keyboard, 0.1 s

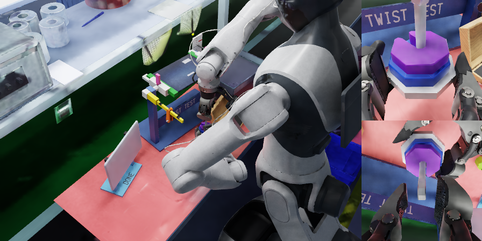R 104 942 1000, 1 100 0, -40 0 -91, 29. L 103 1022 1004, -36 -1 93, 93 -1 36, 68. Camera 1140, 0 69 72, 100 0 0

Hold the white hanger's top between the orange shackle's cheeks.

L> x16
